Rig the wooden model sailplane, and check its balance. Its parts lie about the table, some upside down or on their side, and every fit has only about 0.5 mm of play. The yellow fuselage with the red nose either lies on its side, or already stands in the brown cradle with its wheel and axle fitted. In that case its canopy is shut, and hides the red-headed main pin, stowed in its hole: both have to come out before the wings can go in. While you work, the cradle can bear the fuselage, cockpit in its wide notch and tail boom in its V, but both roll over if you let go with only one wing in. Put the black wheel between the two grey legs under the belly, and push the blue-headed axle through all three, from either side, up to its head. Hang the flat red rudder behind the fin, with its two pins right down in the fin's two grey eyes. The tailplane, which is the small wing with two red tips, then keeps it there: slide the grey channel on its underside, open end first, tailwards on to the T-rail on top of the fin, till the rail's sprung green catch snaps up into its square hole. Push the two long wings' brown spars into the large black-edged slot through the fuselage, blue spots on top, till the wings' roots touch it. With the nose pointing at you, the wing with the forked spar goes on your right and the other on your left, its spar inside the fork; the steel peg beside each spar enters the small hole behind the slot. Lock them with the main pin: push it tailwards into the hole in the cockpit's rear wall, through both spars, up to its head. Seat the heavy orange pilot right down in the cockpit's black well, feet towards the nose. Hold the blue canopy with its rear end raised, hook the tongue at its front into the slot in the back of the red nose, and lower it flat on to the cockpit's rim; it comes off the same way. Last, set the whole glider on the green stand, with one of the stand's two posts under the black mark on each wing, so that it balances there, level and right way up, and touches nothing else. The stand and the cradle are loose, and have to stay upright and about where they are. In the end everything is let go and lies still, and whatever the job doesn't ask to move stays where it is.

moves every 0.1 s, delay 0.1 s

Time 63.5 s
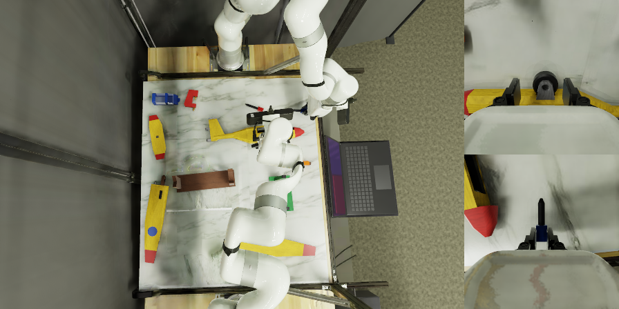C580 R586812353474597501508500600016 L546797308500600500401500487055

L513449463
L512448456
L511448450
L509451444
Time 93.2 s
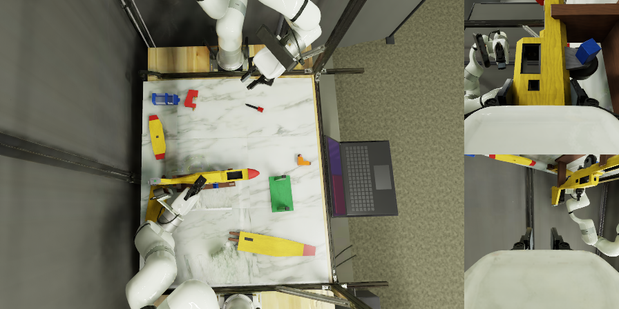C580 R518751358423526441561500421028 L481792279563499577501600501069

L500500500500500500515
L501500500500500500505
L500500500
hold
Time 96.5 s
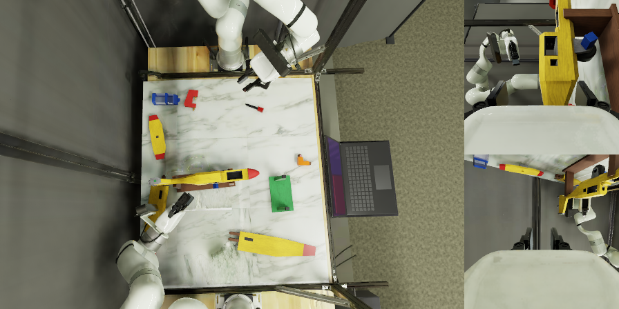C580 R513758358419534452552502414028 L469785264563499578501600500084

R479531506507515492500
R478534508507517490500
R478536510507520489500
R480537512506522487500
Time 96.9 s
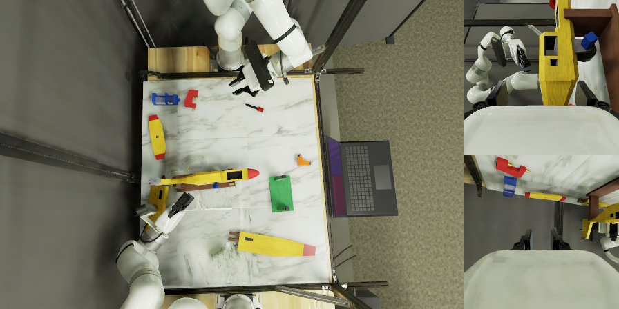C580 R505773362417551478529506405028 L469785264563499578501600500084

R481538513505523486500
R483537513503525485500
R486537513502527484500
R488535511499529483500
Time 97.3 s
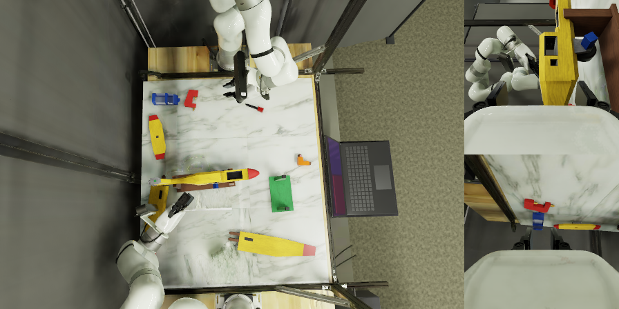C580 R499789367430570509495508400028 L469785264563499578501600500084

R489532508497530484500
R490530505495531484500
R489527501493532485500
R487524497492532487500
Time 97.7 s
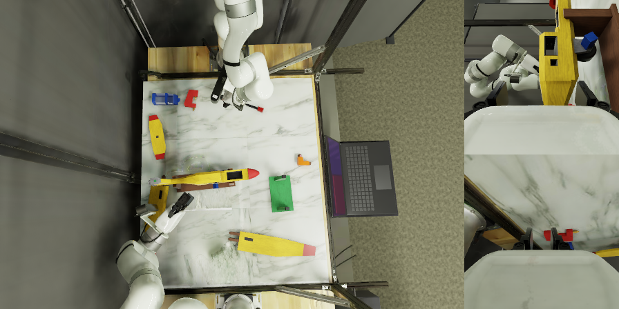C580 R496802368459587529452507412028 L469785264563499578501600500084

R484521494490533488500
R480518492489533490500
R476515491489532492500
R472513492489531494500
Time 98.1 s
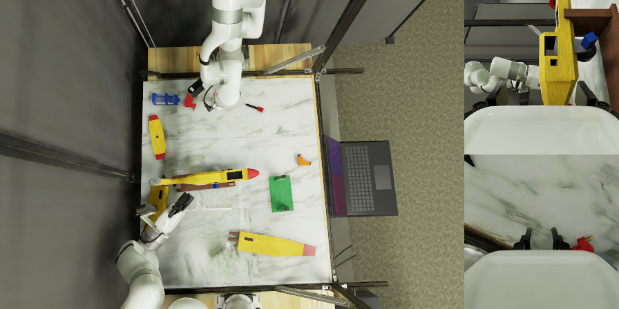C580 R488810364488596526418505444028 L469785264563499578501600500084

R468510494489530496500
R467508497489528498500
R466506499490526499500
R467505502492524500500
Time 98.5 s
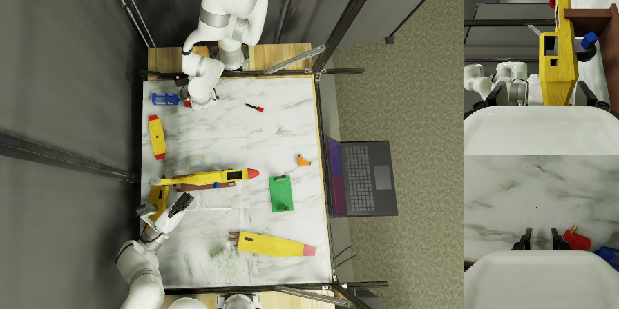C580 R474813361500599511402502482028 L469785264563499578501600500084

R469504504493521500500
R473503505494517500500
R478502506495514501500
R484501505497510501500
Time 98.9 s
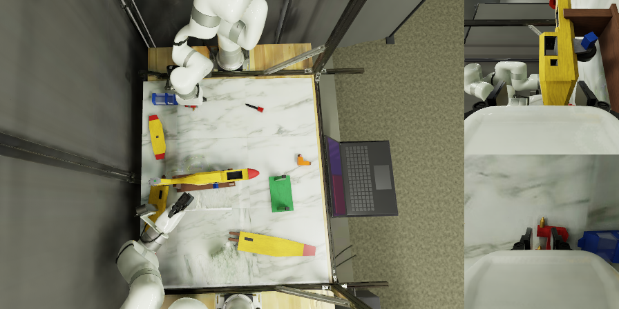C580 R463814362501600501400501508028 L469785264563499578501600500084

R491501504499506501500
R496500501
hold
hold
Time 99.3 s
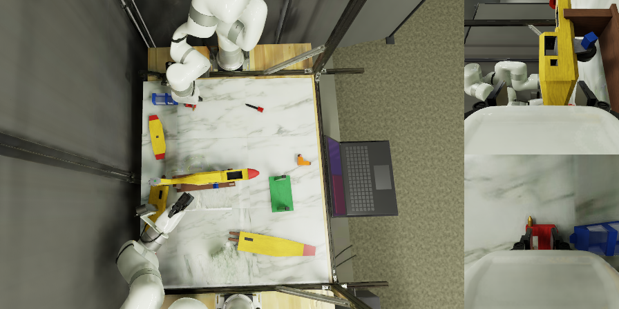C580 R460814363500600500401500514028 L469785264563499578501600500084

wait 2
R500500500500500500540
R500500500500500500540
R500500500500500500534
R500500500500500500516
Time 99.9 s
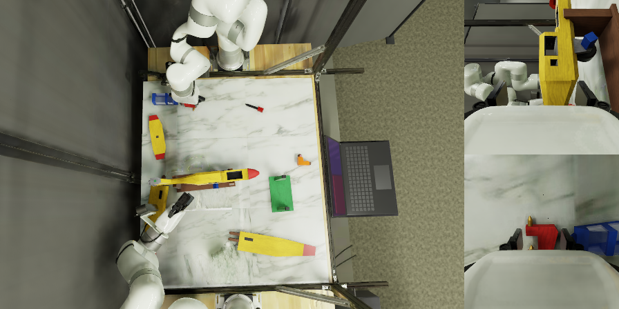C580 R460814363500600500401500514067 L469785264563499578501600500084

R500500500500500500506
hold
hold
hold
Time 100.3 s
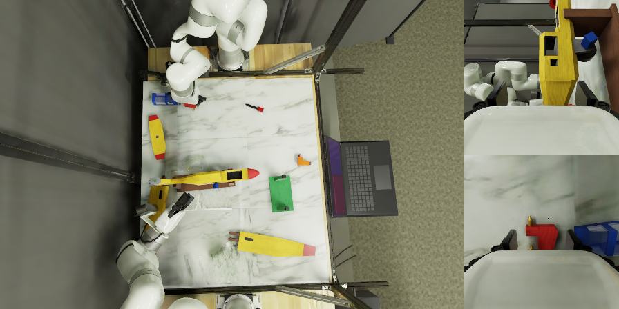C580 R460814363500600500401500514072 L469785264563499578501600500084

hold
R500505500
R500510500
R501508501
R501508501
R500509500
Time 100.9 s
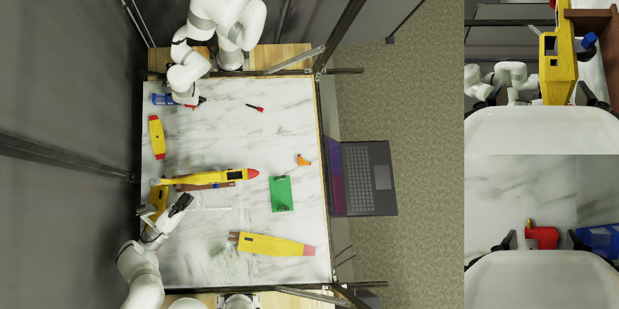C580 R460817363500600500401500514072 L469785264563499578501600500084

R501508501
R501506501
R501506500
R501504500
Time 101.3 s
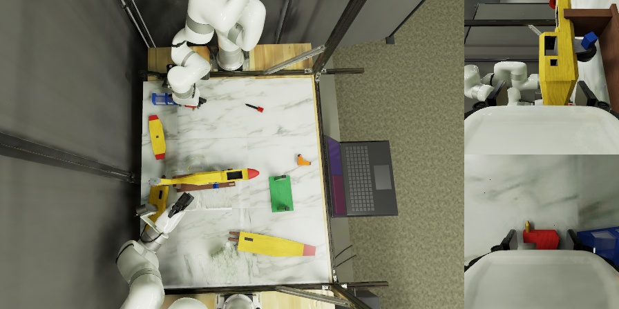C580 R460820363500600500401500514072 L469785264563499578501600500084

hold
R500500500500500500460
R500500500500500500460
R500500500500500500460
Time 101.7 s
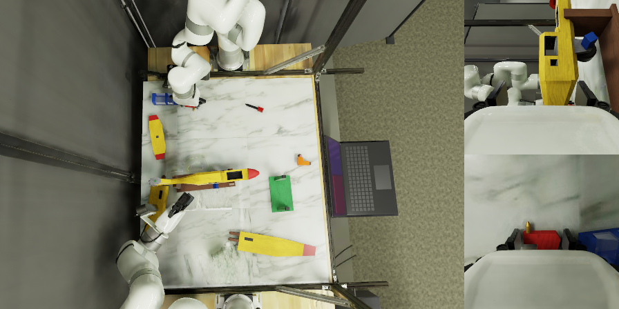C580 R460821363500600500401500514053 L469785264563499578501600500084

R500500500500500500460
R500500500500500500460
R500500500500500500460
R500494500
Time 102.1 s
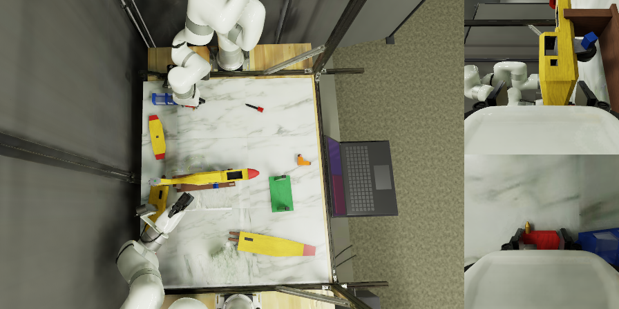C580 R460821363500600500401500514053 L469785264563499578501600500084

R500488500
R498483498
R498481498
R498487498
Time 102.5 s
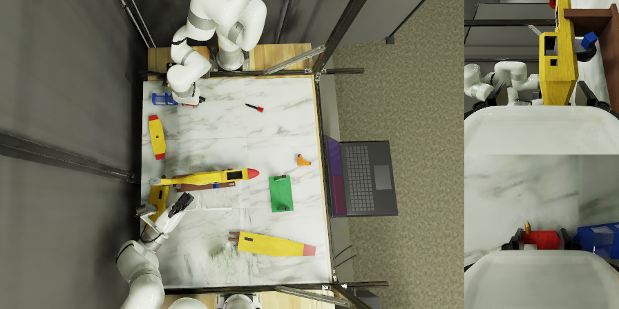C580 R461815364501600501401501514053 L469785264563499578501600500084

R498495498
hold
hold
L500498500500500502460
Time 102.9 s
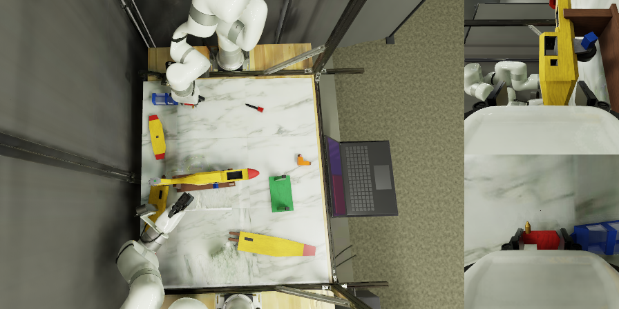C580 R461814363500600500401500514053 L469785264563499578501600500084

L500495500500500504460
L500488501499501508460
L500484502498501511477
L500477502499501515489
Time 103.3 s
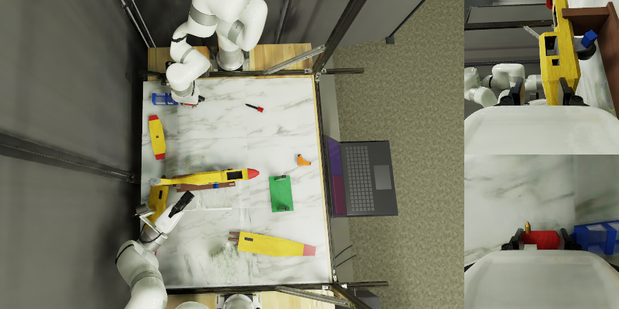C580 R460814363500600500401500514053 L469781264563507577490599499036

L501476501498501516500
L501473502498501517500
L501474502498502517500
L501474502498502517500
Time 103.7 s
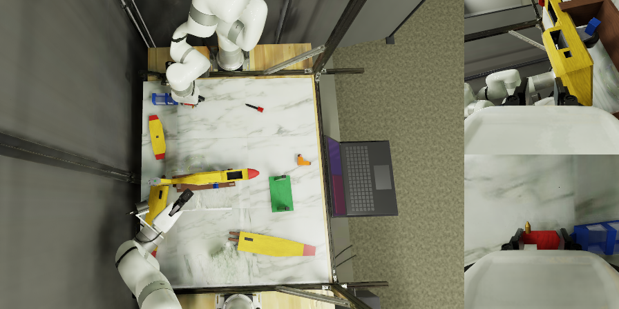C580 R460814363500600500401500514053 L469772264561526575466594495033

L500474503499501517500
L501473503499501517500
L501474502498501517500
L501473502498502517500
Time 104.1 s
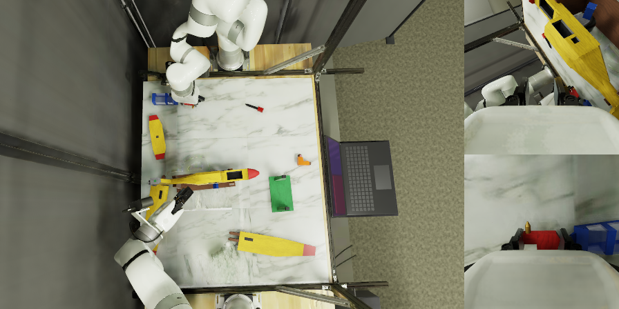C580 R460814363500600500401500514053 L469762265553543573444582492033

L500473502498502517500
L500476503499501515500
L500478503500501513500
L500485501499501509500
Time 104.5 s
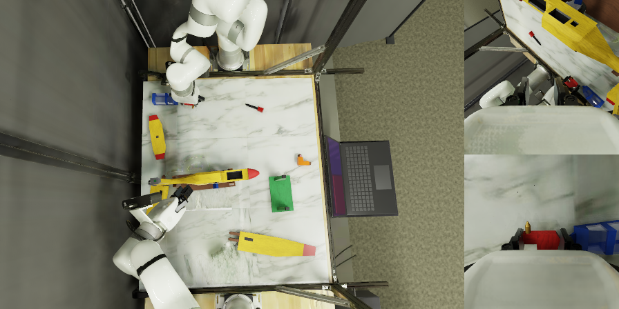C580 R460814363500600500401500514053 L468753266544556570427568491033

L500489501500500506500
L500495501500500503500
hold
hold
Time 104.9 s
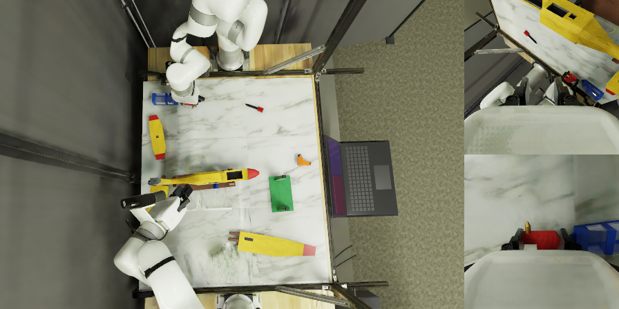C580 R460814363500600500401500514053 L469750266541558570423564491033

hold
R500499498500497500490
R500497492501490500490
R501493482503480501490
R501489473505470503490
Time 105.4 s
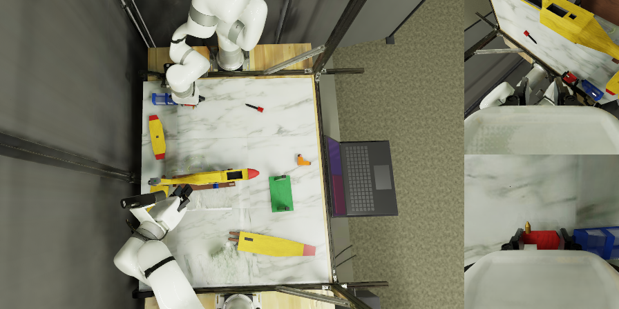C580 R461813360499600503400499497053 L468750266541558570423564491033

R500485466507463504490
R500482460509457505490
R500479453510453506490
R501476448512450507490
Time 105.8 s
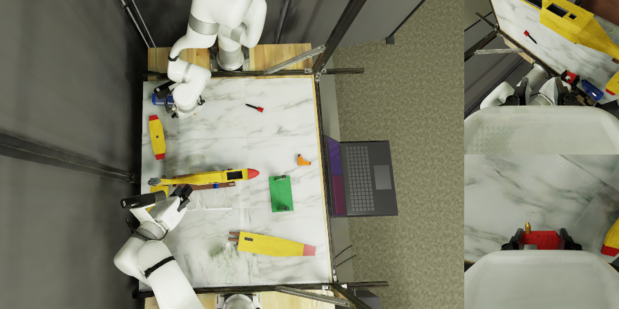C580 R461806346487598513422498437053 L468750266541559570423564491033

R502472444513448509490
R504467439514449512490
R507464437515451514490
R512461434515454514490
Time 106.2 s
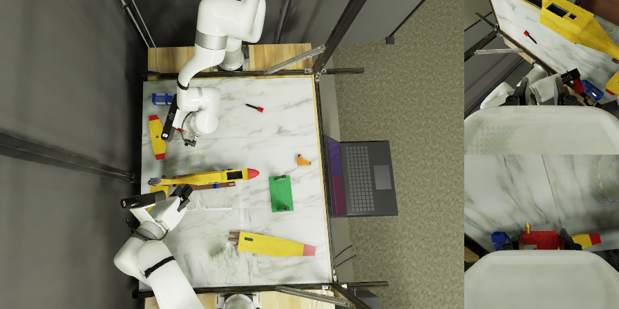C580 R462793323458590515489512401053 L468750266541559570423564491033

R516459435514458515490
R520458438513463516490
R523460444511468516490
R524463451509473515490
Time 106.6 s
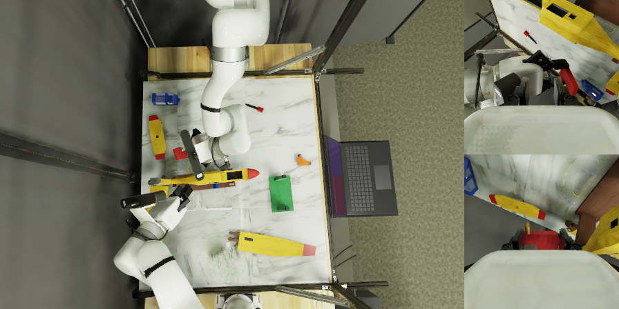C580 R469776299433574502538537415053 L468750266541559570423564491033

R523468461508480513490
R519476471505486509490
R512486482502492505490
R505494494501497502490
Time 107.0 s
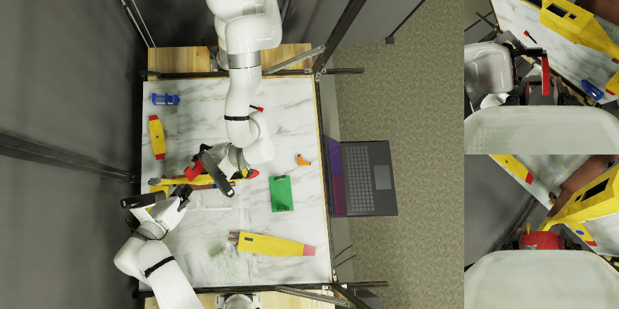C580 R476766287424564491550550429053 L468750266541559570423564491033

R502500499
R500500500
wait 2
L501502502
L502503504
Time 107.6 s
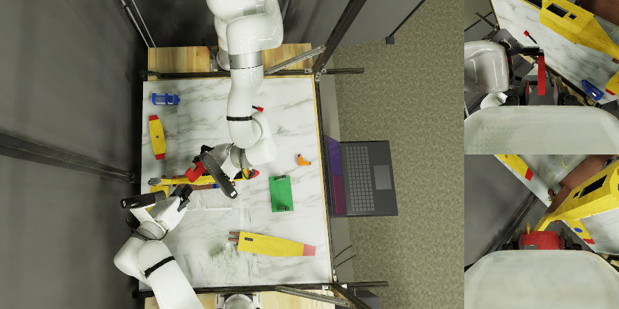C580 R477765286423564491550550429053 L469751266541559570423564491033

L504506506
L505507508501500500500
L506508509
L506509509
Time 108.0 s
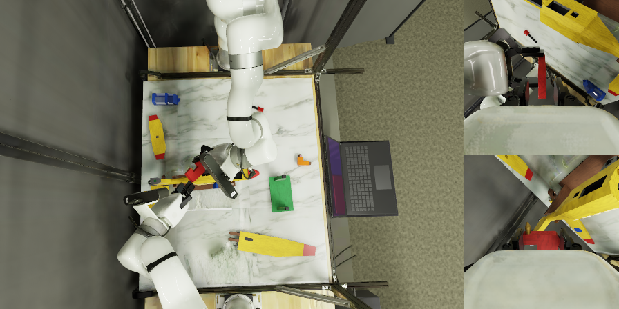C580 R477765286423564491550550429053 L470753270541558571423564492033

L506509509
L505509508
L503505505
L503504505
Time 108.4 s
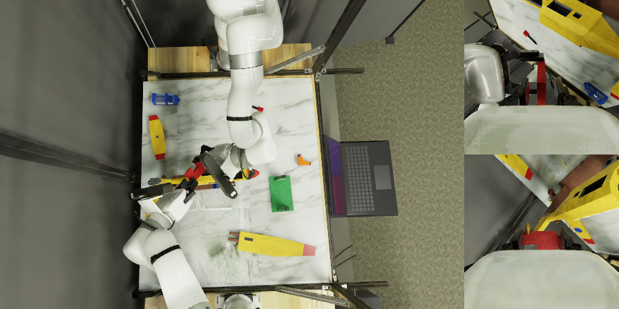C580 R477765286423564491550550429053 L472756273541558570424564492033

L503504506
L504505505
L503505505
L503505506
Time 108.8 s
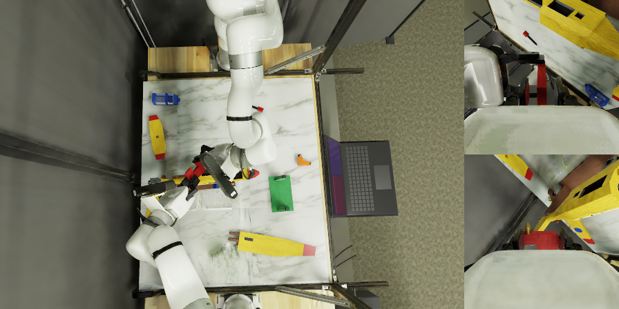C580 R477765286423564491550550429053 L474758275541558571423564492033

L503505505
L502503504
L502503504
L502503504
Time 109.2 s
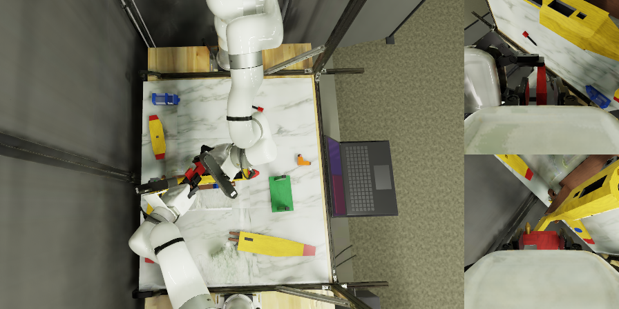C580 R477765286423564491550550429053 L475759277541558571423564492033

L502503503
L501502503
L501502503
L501502502
